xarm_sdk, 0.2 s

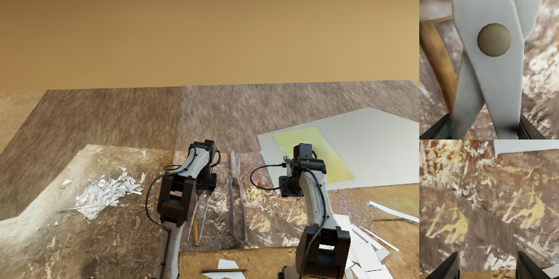R 293 -246 209, 36 -2 -93, -3 -100 1, 42. L 392 60 96, 0 -1 -100, -13 -99 1, 44. Camera -300 72 1016, 74 -4 -67, -5 -100 0
right.set_servo_cartesian([293.2, -246.4, 209.1, 179.6, -21.4, -1.6])
right.set_gripper_position(360)
left.set_servo_cartesian([391.9, 60.1, 96.2, 179.3, 0.0, -7.6])
left.set_gripper_position(384)

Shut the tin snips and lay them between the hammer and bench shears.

right.set_servo_cartesian([287.2, -260.3, 209.5, 180.1, -21.0, 0.0])
right.set_gripper_position(364)
left.set_servo_cartesian([405.5, 23.0, 75.9, 180.2, 0.5, 1.7])
left.set_gripper_position(0)
